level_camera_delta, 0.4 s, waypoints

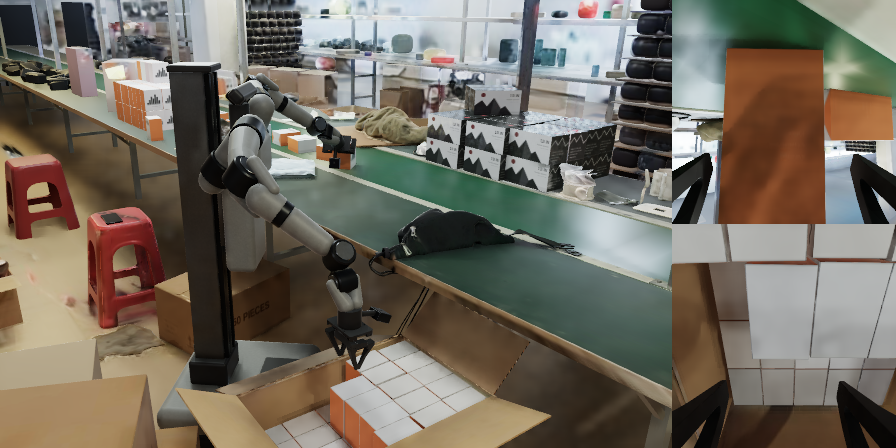R 31 779 1209, -1 100 -2, 54 -1 -84, 68. L 26 555 2405, 21 57 80, -97 1 25, 89. Camera 1092, 0 34 94, 100 0 0

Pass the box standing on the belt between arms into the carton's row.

R500500500500500500501 L508515520500501501461
